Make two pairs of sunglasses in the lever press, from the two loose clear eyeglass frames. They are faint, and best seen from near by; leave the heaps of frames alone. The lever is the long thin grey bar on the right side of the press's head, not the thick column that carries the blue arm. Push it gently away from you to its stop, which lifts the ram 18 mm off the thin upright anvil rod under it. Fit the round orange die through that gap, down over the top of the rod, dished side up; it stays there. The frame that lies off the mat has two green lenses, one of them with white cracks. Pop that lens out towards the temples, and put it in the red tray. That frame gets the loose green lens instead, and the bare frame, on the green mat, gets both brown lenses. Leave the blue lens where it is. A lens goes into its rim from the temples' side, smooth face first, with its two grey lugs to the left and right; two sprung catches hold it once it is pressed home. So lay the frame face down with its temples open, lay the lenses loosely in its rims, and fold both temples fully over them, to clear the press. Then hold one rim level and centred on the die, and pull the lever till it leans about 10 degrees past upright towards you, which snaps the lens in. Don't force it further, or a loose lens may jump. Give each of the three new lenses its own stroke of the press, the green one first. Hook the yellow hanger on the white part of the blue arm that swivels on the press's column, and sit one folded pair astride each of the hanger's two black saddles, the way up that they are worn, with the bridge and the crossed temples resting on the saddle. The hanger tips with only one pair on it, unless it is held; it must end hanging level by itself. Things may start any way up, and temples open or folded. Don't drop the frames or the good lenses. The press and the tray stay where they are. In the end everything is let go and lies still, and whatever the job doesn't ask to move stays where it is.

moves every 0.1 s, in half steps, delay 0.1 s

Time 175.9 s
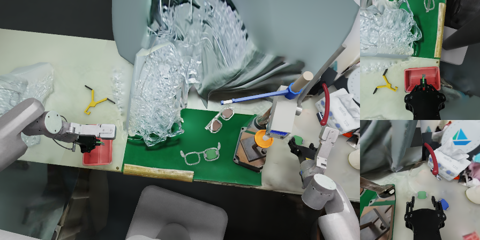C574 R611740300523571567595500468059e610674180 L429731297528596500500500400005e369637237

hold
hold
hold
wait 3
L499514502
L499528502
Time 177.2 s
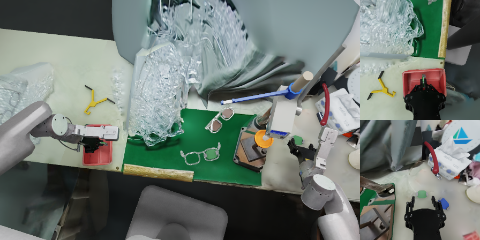C574 R611741299523571567595499468059e610674180 L429741299528596501499501400005e370641241

L499508496498500501518
L499502498498498501514
hold
hold
hold
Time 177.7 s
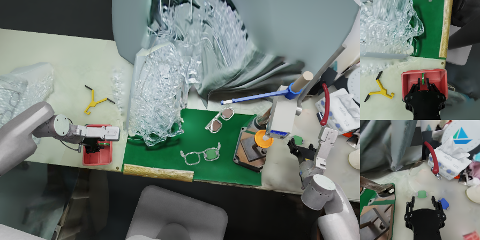C574 R611741299523571567595499468059e610675180 L429743298527596500500500400021e370642241

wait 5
R503514512500502500500 L500486500
R505528524 L500470500
R502534527 L501444504
R500534523501502502500 L502426506
R501526516 L500438508
R498520513 L500454508
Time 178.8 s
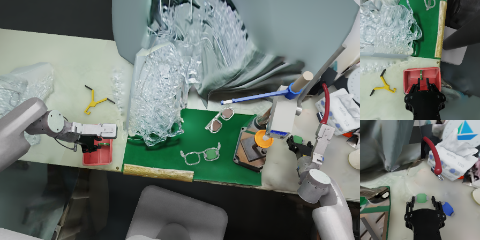C574 R613748304525571566594499466059e607679184 L429733297527596499500499400021e369639239

R498508509500498500479 L499476504
R497502503500498500479 L499490504
R499498502500500500487 L501496502
R498500501500500500492 L501496502
R498500501500500500492 L501496502
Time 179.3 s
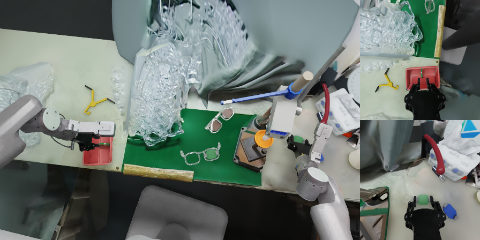C574 R613750305525571566594499466048e607680186 L429728298527596500500500400021e369637237

R498500501501500502492 L501496502
L502498501
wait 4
R500480500 L519502494501498489540
R500460500 L540502488502498479540
R505434490499496498490 L567508474503494466527
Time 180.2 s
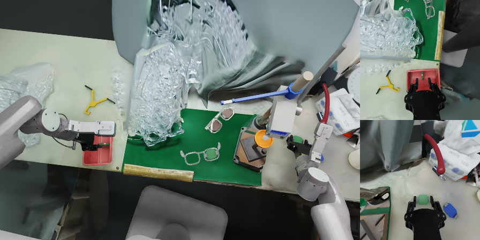C574 R612748305524571566594500466048e607679185 L433728298533594501501501400043e369637237

R510420478499494498490 L594510464503492453509
R507420460501490496490 L605514453503492447500
R495428447499488496490 L609516452503490445500
R472448439497486497490 L610518449500490444500
R454458441499486496490 L614518448500492444500
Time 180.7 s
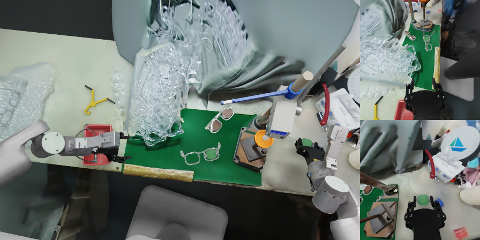C574 R611730297519571568596500473048e613667176 L460728292572568512511506401061e369637236

R423480437498484499490e506456457 L608520448499492446500
R402492437497482497490e502470464 L602520451499492448500
R383512441498482499490 L576518461498496463500
R377520449498484499490 L551516468497498476500
R371528457496484501490 L523510487499498490500e506536498
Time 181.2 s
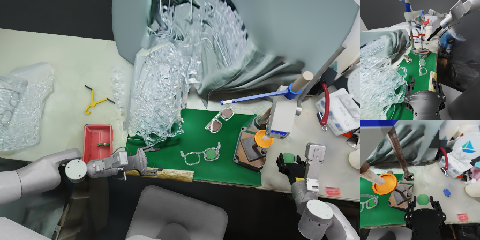C574 R589726283512571570599497487048e614660168 L485729283593531519519502402061e372653245

R363528465499484502490 L507510488e500516492
R363530473499484502490 L496506495
R360532478499484502490 L498506494
R361528488501484502490e436604517 L499504496
R357524496499484504490e427602521 L499504496
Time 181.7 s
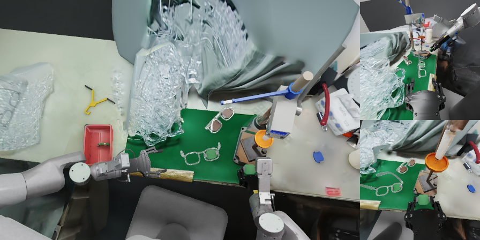C574 R557733276504571570600494500048e606677171 L487730282594528520520501402061e373657245

R356524500500484506490 L499502496
R360520507501484504490
R374512518501484504490
R380506525501484504490
R416500525502488501490e438542531
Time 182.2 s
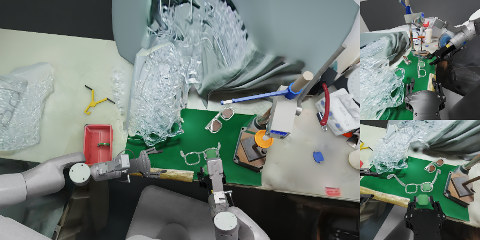C574 R523739277492572569599496515048e590697179 L487730281594528519520501402061e373657245

R440498517502492501490e453528518
R473500508
R490500501
hold
hold
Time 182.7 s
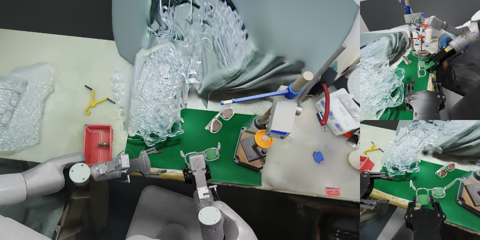C574 R513738280488571570598497519048e581703184 L487730281594528519520501402061e373656245

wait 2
R500510513
R497522526
R493528533
R492530538
R495528526
R498524513
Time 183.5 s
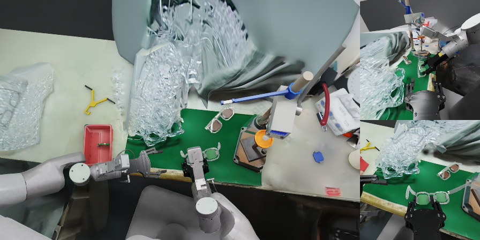C574 R512745286489571570598497519048e579703188 L487730281594528519520501402061e373656245

R499520504
R501518502
R500510500
R499504498
R500502500500500500514
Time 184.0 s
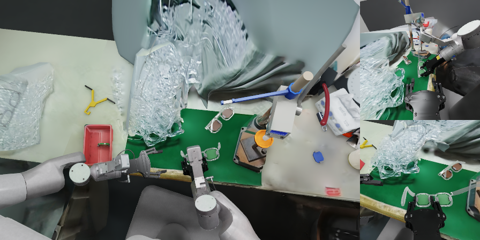C574 R512749288489571570598497519048e579704189 L487730281594528519520501402061e373656245

R500502500500500500510
R499502498500500500506
hold
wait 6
R499486498
R501470498
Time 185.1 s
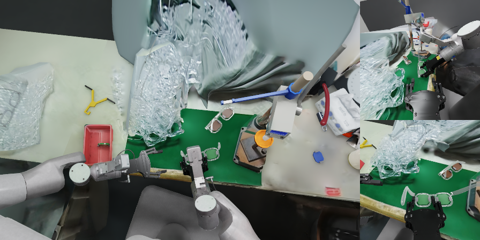C574 R512748287489571570598496519057e579703189 L487730281594528519520501402061e373656245

R505460482
R508458464
R507468460 L508500493
R508476469 L515500487
R506466484 L520512484
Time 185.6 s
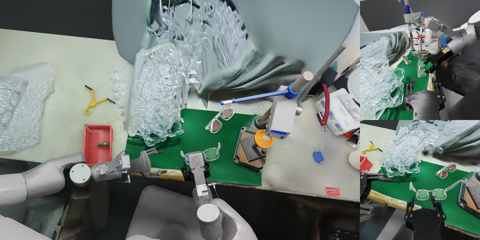C574 R513740281488570570598497520057e581703185 L487730281594529519520501402061e373657245

R505454494 L520526482501500498500
R501448502 L525540493
R499452502 L532546503
R499472502 L544542521
R499490502e492504494 L551538531498500501500
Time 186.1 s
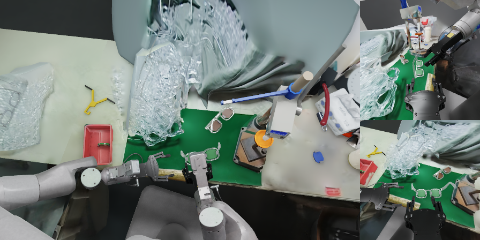C574 R514730280489571570598496520057e579704184 L494739279594528519520502402061e376666247

L544522531
L535508527
L518502518e510520497
L507498510e502512493
hold
